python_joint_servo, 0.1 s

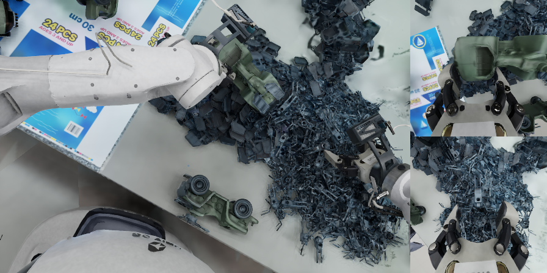R joints -57 -2 57 -106 -8 -27 51, 453 -347 152, 51 42 -75, 71 -70 8, 81. L joints 24 -72 -21 -92 30 36 -64, 534 -26 154, 57 -30 -77, -47 -88 -1, 76. Camera 143 55 882, 29 -13 -95, 29 -93 22
right.servo_j([-0.988, -0.041, 0.987, -1.849, -0.145, -0.474, 0.884])
right.gripper.move(0.081)
left.servo_j([0.423, -1.256, -0.373, -1.599, 0.528, 0.621, -1.123])
left.gripper.move(0.076)

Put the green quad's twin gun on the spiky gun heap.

right.servo_j([-0.993, -0.036, 0.985, -1.849, -0.146, -0.474, 0.877])
right.gripper.move(0.041)
left.gripper.move(0.036)
